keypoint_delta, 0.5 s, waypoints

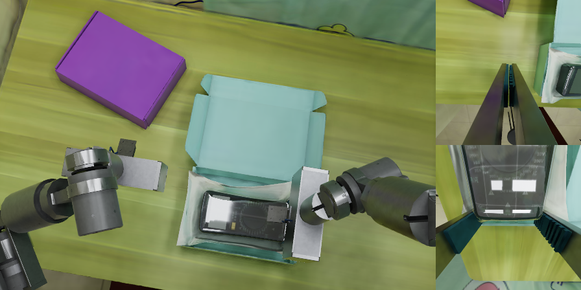R 135 983 107, -6 100 1, 16 0 99, 73. L -153 921 184, 2 99 13, 99 0 -15, 1. Camera 1064, 0 97 25, 100 0 0

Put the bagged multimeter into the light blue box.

R499530500504501541498501463 L503501499505501498496501500
